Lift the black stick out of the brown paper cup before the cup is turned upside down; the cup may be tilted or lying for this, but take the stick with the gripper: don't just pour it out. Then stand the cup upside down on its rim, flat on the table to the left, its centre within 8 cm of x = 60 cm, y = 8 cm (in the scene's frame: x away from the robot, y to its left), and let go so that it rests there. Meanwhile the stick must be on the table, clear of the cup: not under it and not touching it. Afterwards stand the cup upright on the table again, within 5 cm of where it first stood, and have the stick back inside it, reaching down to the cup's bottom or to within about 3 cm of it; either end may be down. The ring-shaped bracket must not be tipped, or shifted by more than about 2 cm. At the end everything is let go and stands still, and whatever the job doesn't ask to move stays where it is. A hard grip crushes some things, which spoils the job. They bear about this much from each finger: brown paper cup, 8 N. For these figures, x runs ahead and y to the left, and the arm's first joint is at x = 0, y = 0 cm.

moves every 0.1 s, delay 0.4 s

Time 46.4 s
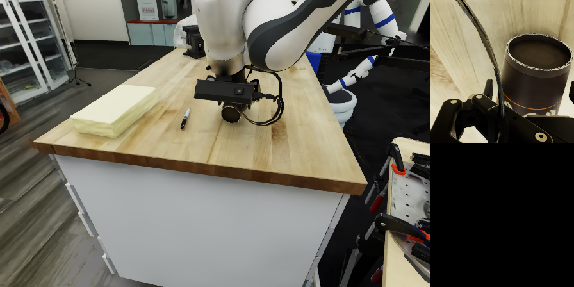C535 R517574411517586549405500532088e601453348

R499498503510500497500
R501498502
R501496504
R501498501
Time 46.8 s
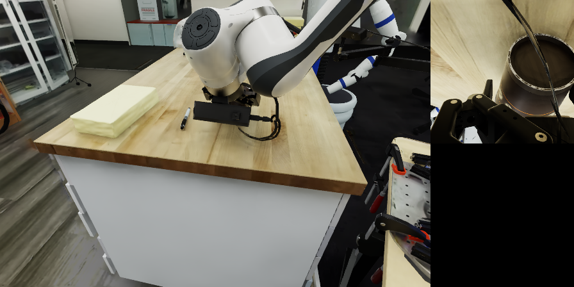C535 R517574412523569569405500532088e595458342

hold
hold
hold
hold
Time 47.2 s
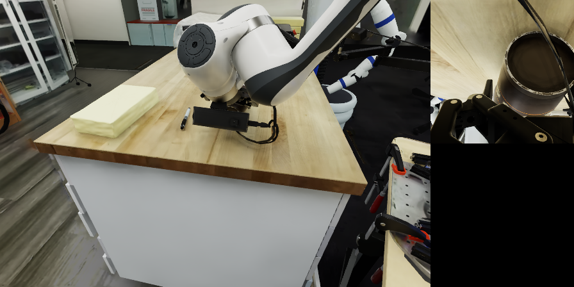C535 R517573413525564572405500532088e593459340

hold
hold
R500500500500500500483
R500500500500500500483
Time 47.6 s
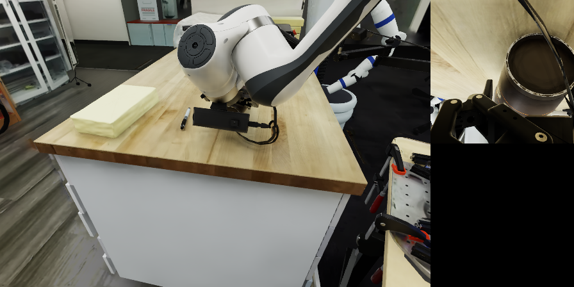C535 R517573412525564572405500532088e593459340

R500500500500500500484
R500500500500500500495
R500485500492500503500
R500470499485500505500
R501470501480499506500
